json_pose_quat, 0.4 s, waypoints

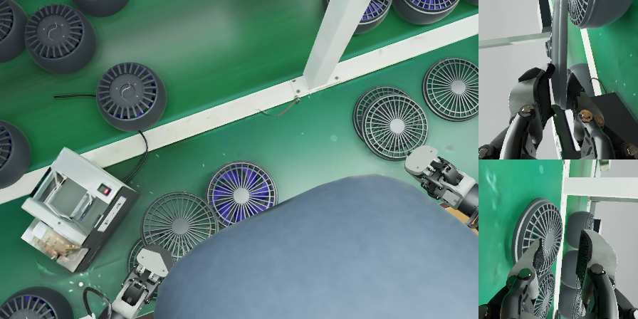R 207 -336 82, 83 44 -35, 35 7 93, 35. L 219 141 138, 58 -79 -22, -13 18 -98, 12. Camera 182 15 1024, 15 -6 -99, -38 -93 0
{"right": {"position": [0.207, -0.336, 0.082], "rotation": [0.268, 0.460, 0.679, 0.506], "gripper": 0.035}, "left": {"position": [0.219, 0.141, 0.138], "rotation": [0.194, -0.243, 0.743, -0.593], "gripper": 0.012}}

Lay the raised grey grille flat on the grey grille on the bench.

{"right": {"position": [0.202, -0.369, 0.044], "rotation": [0.310, 0.514, 0.677, 0.426], "gripper": 0.030}, "left": {"position": [0.191, 0.198, 0.102], "rotation": [0.192, -0.244, 0.747, -0.588], "gripper": 0.000}}
